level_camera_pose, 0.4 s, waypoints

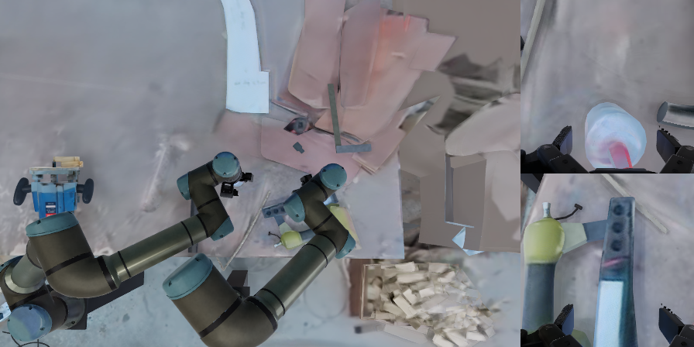R 169 1294 86, -12 98 -15, -30 11 95, 87. L -102 1331 174, 0 100 0, -99 0 13, 87. Camera 1397, 0 99 14, 100 0 0
R542824271488598485470511595087 L474833293500600500401500513087

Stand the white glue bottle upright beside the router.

R542824271488598485470511595088 L475833293500600500401500513048
